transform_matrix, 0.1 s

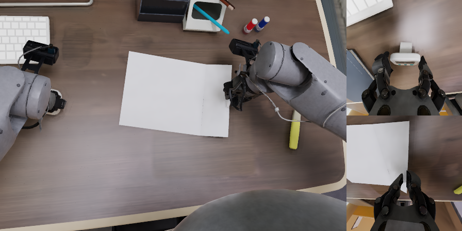R 372 -169 41, 2 10 -100, -19 -98 -10, 8. L 382 306 30, 21 -5 -98, -27 -96 0, 72. Camera 155 186 850, 20 -23 -95, -9 -97 21
right matrix: 0.981 -0.193 0.020 0.372 -0.194 -0.976 0.097 -0.169 0.001 -0.099 -0.995 0.041; gripper: 0.008
left matrix: 0.941 -0.266 0.208 0.382 -0.260 -0.964 -0.055 0.306 0.215 -0.002 -0.977 0.030; gripper: 0.072

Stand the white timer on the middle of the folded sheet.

right matrix: 0.988 -0.156 0.022 0.372 -0.158 -0.978 0.135 -0.157 0.000 -0.136 -0.991 0.069; gripper: 0.000
left gripper: 0.061
